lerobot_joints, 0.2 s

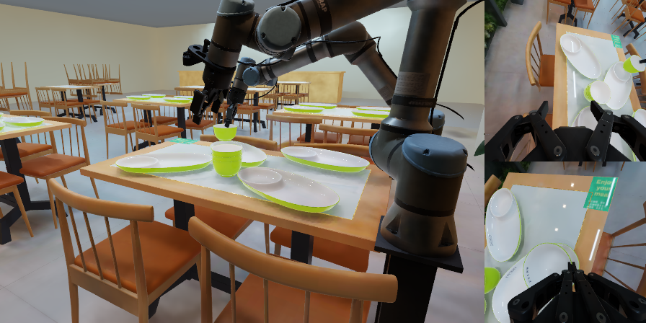R joints -85 -132 -70 -55 106 -12, 809 -239 116, 23 28 -93, 34 -92 -20, 3. L joints -63 -86 -116 -48 69 20, 562 278 245, 46 -18 -87, 0 -98 21, 87. Camera 66 962 382, 46 -83 -31, -88 -48 0
{"right_j1.pos": -85.0, "right_j2.pos": -131.6, "right_j3.pos": -70.0, "right_j4.pos": -55.0, "right_j5.pos": 105.6, "right_j6.pos": -11.9, "right_grip.pos": 3, "left_j1.pos": -63.0, "left_j2.pos": -86.2, "left_j3.pos": -116.0, "left_j4.pos": -48.3, "left_j5.pos": 69.3, "left_j6.pos": 20.1, "left_grip.pos": 100}

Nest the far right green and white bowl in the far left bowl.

{"right_j1.pos": -84.7, "right_j2.pos": -131.3, "right_j3.pos": -70.3, "right_j4.pos": -54.9, "right_j5.pos": 105.5, "right_j6.pos": -11.6, "right_grip.pos": 0, "left_j1.pos": -63.0, "left_j2.pos": -86.4, "left_j3.pos": -115.8, "left_j4.pos": -48.3, "left_j5.pos": 69.3, "left_j6.pos": 20.1, "left_grip.pos": 100}
